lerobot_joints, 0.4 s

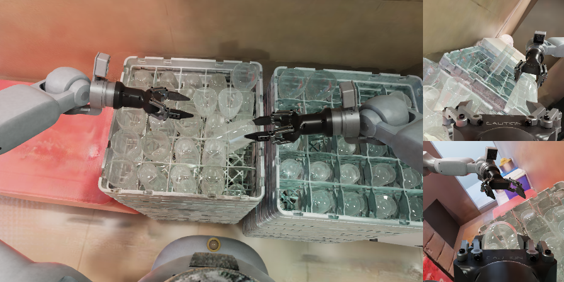R joints -115 -32 61 101 104 -4 -57, 408 -67 960, -3 95 -32, 86 -14 -49, 57. L joints 125 30 -73 -94 -106 12 55, 464 88 953, 6 -96 -29, -80 -22 56, 94. Camera 124 6 1590, 36 3 -93, 8 -100 0
{"right_j1.pos": -114.7, "right_j2.pos": -32.2, "right_j3.pos": 61.3, "right_j4.pos": 101.4, "right_j5.pos": 104.1, "right_j6.pos": -3.7, "right_j7.pos": -56.6, "right_grip.pos": 56, "left_j1.pos": 125.1, "left_j2.pos": 30.4, "left_j3.pos": -73.1, "left_j4.pos": -93.8, "left_j5.pos": -106.3, "left_j6.pos": 11.8, "left_j7.pos": 54.7, "left_grip.pos": 93}

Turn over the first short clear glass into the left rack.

{"right_j1.pos": -99.2, "right_j2.pos": -45.5, "right_j3.pos": 61.9, "right_j4.pos": 102.4, "right_j5.pos": 89.3, "right_j6.pos": -16.4, "right_j7.pos": -53.7, "right_grip.pos": 16, "left_j1.pos": 118.0, "left_j2.pos": 46.3, "left_j3.pos": -75.1, "left_j4.pos": -82.8, "left_j5.pos": -85.7, "left_j6.pos": 18.3, "left_j7.pos": 57.4, "left_grip.pos": 94}
